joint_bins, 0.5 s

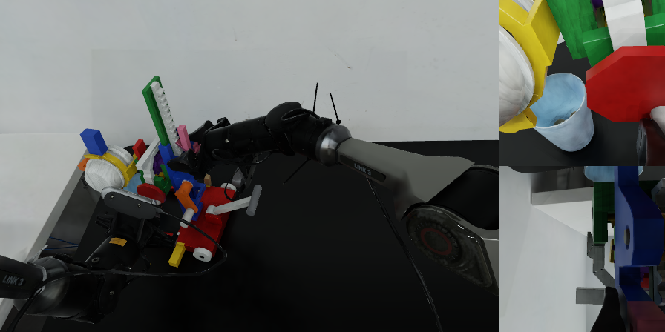R joints 36 133 -111 70 36 94, 435 166 229, 24 88 -42, -96 27 1, 56. L joints -13 101 -21 -9 -51 18, 372 234 138, 89 -10 -44, -24 -93 -27, 12. Camera 20 25 635, 68 3 -73, -1 -100 -4

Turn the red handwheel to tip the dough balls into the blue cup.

128 128 128 128 128 128 38 125 120 127 119 138 131 13
